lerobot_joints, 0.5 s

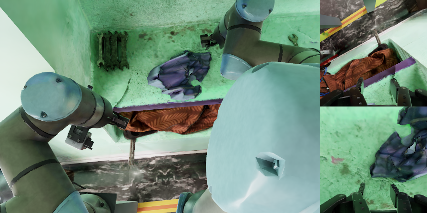R joints 80 -78 122 -154 -82 -16, 576 -158 105, 36 8 -93, -15 99 3, 45. L joints 40 -135 148 -117 -83 -26, 281 152 153, 24 -10 -97, 37 93 0, 50. Camera 73 1 759, 38 3 -93, 4 -100 -1
{"right_j1.pos": 80.1, "right_j2.pos": -77.7, "right_j3.pos": 121.5, "right_j4.pos": -154.2, "right_j5.pos": -82.4, "right_j6.pos": -15.9, "right_grip.pos": 52, "left_j1.pos": 40.0, "left_j2.pos": -134.6, "left_j3.pos": 147.6, "left_j4.pos": -116.8, "left_j5.pos": -83.4, "left_j6.pos": -26.5, "left_grip.pos": 57}

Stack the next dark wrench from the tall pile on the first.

{"right_j1.pos": 99.2, "right_j2.pos": -73.5, "right_j3.pos": 115.9, "right_j4.pos": -154.2, "right_j5.pos": -88.8, "right_j6.pos": 2.1, "right_grip.pos": 51, "left_j1.pos": 40.0, "left_j2.pos": -134.6, "left_j3.pos": 147.6, "left_j4.pos": -116.8, "left_j5.pos": -83.4, "left_j6.pos": -26.5, "left_grip.pos": 57}
